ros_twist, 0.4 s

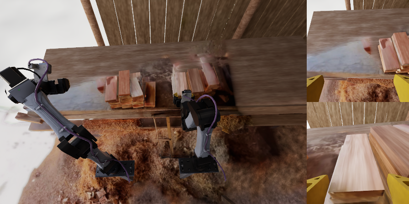R 427 -191 79, 99 -5 -16, -6 -100 0, 76. L 339 463 361, 76 0 -65, 0 -100 0, 93. Camera -129 11 959, 50 -1 -87, -4 -100 -1

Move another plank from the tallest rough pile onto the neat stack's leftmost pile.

right_twist: {linear: {x: 0.025, y: 0.007, z: -0.001}, angular: {x: -0.01, y: -0.01, z: -0.06}}
right_gripper: {position: 0.075}
left_twist: {linear: {x: 0.000, y: 0.000, z: 0.000}, angular: {x: 0.00, y: 0.00, z: 0.00}}
left_gripper: {position: 0.093}
